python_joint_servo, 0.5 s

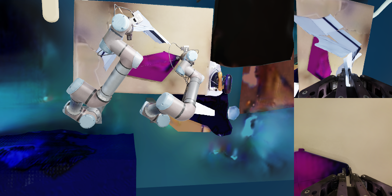R joints 57 -69 113 -134 -90 145, 521 -482 290, -1 0 -100, 5 -100 0, 10. L joints 54 -54 22 -68 -95 50, 655 -26 737, 9 -18 -98, 99 10 7, 9. Camera 419 1 1956, -15 -11 -98, 2 -99 11
right.servo_j([1.000, -1.208, 1.973, -2.342, -1.571, 2.537])
right.gripper.move(0.010)
left.servo_j([0.949, -0.946, 0.392, -1.190, -1.660, 0.866])
left.gripper.move(0.009)

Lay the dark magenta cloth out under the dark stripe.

right.servo_j([0.955, -1.281, 2.079, -2.375, -1.572, 2.603])
right.gripper.move(0.000)
left.gripper.move(0.000)
